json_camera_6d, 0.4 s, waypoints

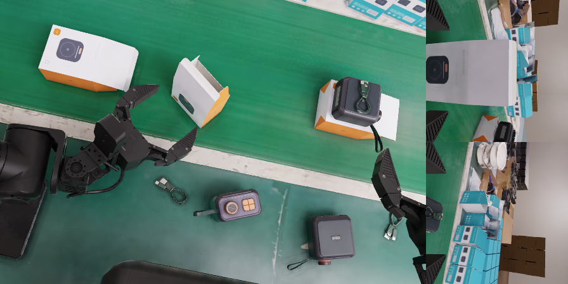R 332 -1 661, -9 -89 45, 99 -4 13, 108. L -62 -75 801, 67 -56 49, 67 74 -6, 108. Camera 845, 15 -21 -97
{"right": {"position": [0.332, -0.001, 0.661], "rotation": [0.096, -0.455, -0.885, 0.991, -0.039, 0.127], "gripper": 0.108}, "left": {"position": [-0.062, -0.075, 0.801], "rotation": [0.331, -0.364, -0.870, 0.668, 0.742, -0.056], "gripper": 0.108}}

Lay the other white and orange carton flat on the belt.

{"right": {"position": [0.332, -0.001, 0.661], "rotation": [0.096, -0.455, -0.885, 0.991, -0.039, 0.127], "gripper": 0.108}, "left": {"position": [-0.062, -0.075, 0.813], "rotation": [0.331, -0.363, -0.871, 0.667, 0.743, -0.057], "gripper": 0.108}}
